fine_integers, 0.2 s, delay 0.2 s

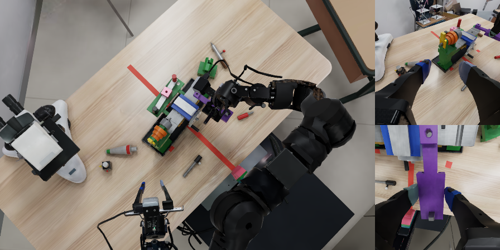R 267 -73 145, 17 4 -98, 19 -98 -1, 40. L 215 238 218, 75 -61 -26, -63 -78 0, 44. Camera 67 239 1402, 17 -16 -97, -69 -72 0
26679,-7265,14487,-30908,-2977,-2673,3991,21548,23821,21823,20860,-7311,16053,4405

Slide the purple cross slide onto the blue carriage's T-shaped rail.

27138,-4204,13537,-30934,-2828,-2661,2922,21566,23818,21846,20858,-7329,16067,4402
